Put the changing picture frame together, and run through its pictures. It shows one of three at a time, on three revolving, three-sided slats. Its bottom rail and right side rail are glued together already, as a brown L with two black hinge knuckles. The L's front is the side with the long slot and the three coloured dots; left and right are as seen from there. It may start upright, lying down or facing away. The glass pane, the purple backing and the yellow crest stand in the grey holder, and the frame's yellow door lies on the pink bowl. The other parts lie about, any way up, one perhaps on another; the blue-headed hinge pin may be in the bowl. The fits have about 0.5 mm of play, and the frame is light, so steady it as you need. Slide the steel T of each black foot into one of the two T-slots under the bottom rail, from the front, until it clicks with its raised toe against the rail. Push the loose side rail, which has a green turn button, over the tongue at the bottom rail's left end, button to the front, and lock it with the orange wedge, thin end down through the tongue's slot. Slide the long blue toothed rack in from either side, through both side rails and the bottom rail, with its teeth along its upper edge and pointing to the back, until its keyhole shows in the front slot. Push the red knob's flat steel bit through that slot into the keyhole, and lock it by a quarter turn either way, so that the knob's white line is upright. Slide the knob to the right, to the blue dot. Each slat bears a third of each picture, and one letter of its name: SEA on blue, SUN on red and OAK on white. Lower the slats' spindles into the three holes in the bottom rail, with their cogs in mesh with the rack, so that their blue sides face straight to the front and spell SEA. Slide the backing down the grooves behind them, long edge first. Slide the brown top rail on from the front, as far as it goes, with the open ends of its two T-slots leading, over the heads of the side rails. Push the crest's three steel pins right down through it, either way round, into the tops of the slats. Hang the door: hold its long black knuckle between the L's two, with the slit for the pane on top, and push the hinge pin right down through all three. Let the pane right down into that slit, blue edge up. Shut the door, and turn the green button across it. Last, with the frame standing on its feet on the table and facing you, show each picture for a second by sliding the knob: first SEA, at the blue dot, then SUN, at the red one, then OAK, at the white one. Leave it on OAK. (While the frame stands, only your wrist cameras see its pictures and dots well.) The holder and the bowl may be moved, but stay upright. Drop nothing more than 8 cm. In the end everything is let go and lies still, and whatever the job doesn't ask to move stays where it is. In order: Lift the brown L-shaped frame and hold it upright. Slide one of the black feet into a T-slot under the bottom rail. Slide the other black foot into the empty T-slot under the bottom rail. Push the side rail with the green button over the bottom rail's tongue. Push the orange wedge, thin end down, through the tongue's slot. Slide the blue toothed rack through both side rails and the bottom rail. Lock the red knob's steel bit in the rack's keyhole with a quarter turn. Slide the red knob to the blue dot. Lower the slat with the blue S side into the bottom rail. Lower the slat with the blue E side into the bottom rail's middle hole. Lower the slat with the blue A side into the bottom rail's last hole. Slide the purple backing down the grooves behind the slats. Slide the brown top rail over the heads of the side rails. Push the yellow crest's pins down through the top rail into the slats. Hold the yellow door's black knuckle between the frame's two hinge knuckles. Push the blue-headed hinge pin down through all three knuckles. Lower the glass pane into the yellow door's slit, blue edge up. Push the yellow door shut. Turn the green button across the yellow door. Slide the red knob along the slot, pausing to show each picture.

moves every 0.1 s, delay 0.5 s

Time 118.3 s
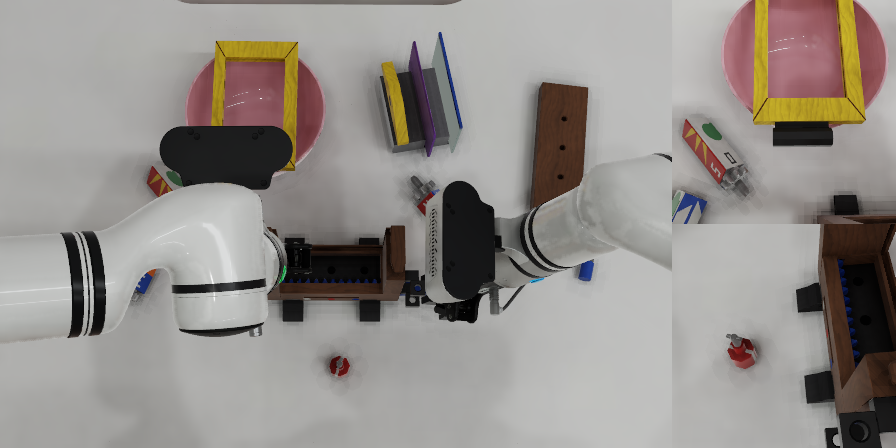C575 R525732294463593498500502600015e582627258 L485714299500597526600500500028e436611268

hold
R504490500 L500489497
R508479501 L500478494
R514470497499499499510 L493470497
R514466492498498498510 L485467500
R513459481496495495507 L470469508
R512454472494492494500 L462472512
R491464467497483493500 L465480511
R471477468501477493500 L476486508
R453500478505476497500 L490493503
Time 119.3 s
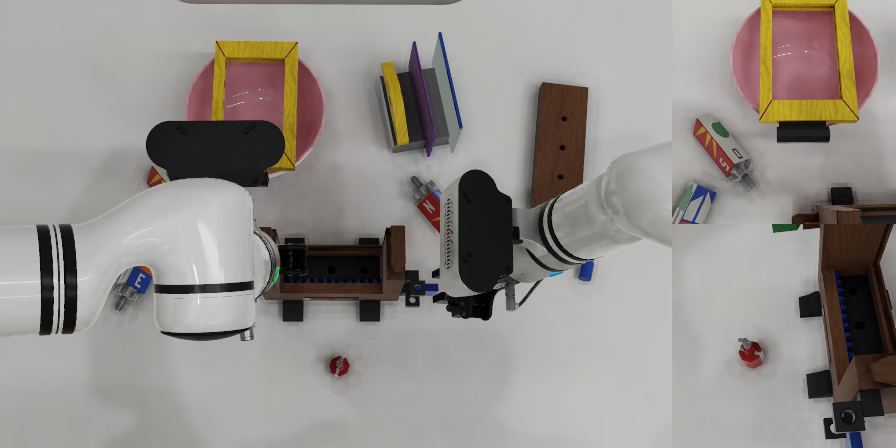C575 R528723293463593497499503600021e587622259 L483705297500597525600499500028e432605269

R452520490508479500500 L496498501
R464522496507486500500
R475515498505491500500
R489507501502496500500
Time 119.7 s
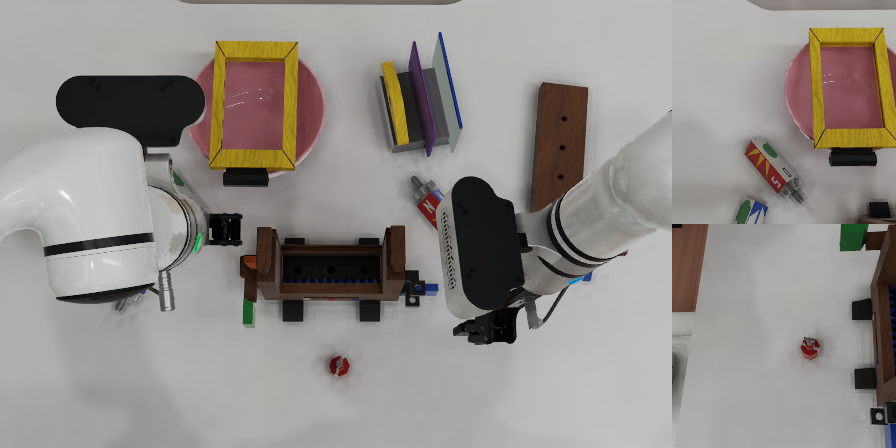C575 R527708282473595487484509598025e589612262 L470695301500597526600500500028e421597267

R497503500
R502501502
hold
hold
